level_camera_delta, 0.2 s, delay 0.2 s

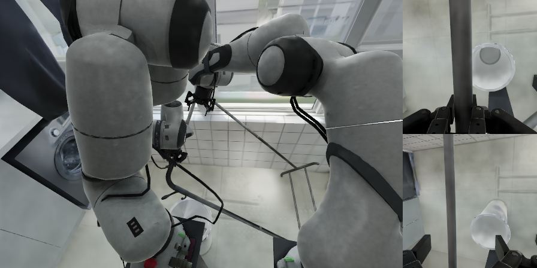R -89 630 725, -34 94 -5, 93 32 -18, 88. L -215 732 485, -20 98 -8, 96 18 -20, 24. Camera 1809, -8 74 67, 99 10 0

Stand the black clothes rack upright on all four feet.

R493501501498499502500 L542474493501497495476
